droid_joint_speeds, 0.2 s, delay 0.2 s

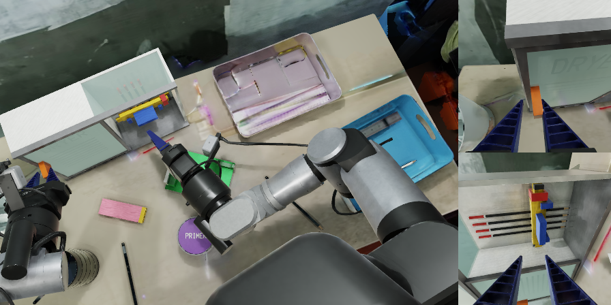R joints -54 -25 91 -89 42 77 117, 489 4 119, 98 12 -15, -16 2 -99, 35. L joints -18 42 -9 -110 30 55 72, 527 249 160, 80 -18 -58, -22 -98 0, 28. Camera 172 -11 982, 21 -13 -97, -53 -85 0

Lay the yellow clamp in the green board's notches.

[-0.03, 0.05, -0.02, 0.20, -0.01, -0.12, 0.08, 0.67, 0.00, 0.00, 0.00, 0.00, 0.00, 0.00, 0.00, 0.74]
